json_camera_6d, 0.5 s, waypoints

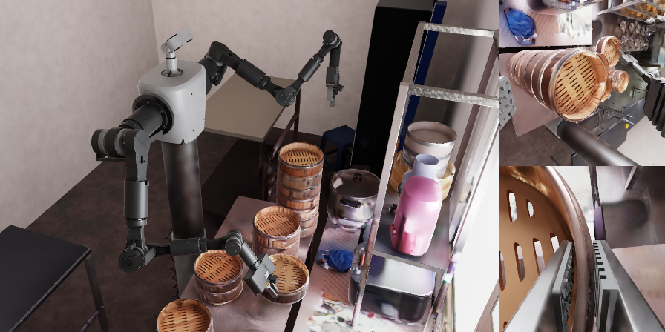R 97 489 1687, 55 80 25, -42 51 -75, 11. L 379 -304 2046, -11 98 -13, -31 -16 -94, 80. Camera 1540, 0 -83 -56
{"right": {"position": [0.097, 0.489, 1.687], "rotation": [0.727, -0.308, -0.614, -0.415, 0.514, -0.750], "gripper": 0.011}, "left": {"position": [0.379, -0.304, 2.046], "rotation": [0.945, 0.066, -0.321, -0.307, -0.163, -0.938], "gripper": 0.080}}

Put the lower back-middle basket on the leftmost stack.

{"right": {"position": [0.165, 0.347, 1.603], "rotation": [0.770, -0.413, -0.486, -0.216, 0.547, -0.809], "gripper": 0.000}, "left": {"position": [0.379, -0.304, 2.046], "rotation": [0.945, 0.066, -0.321, -0.307, -0.163, -0.938], "gripper": 0.080}}
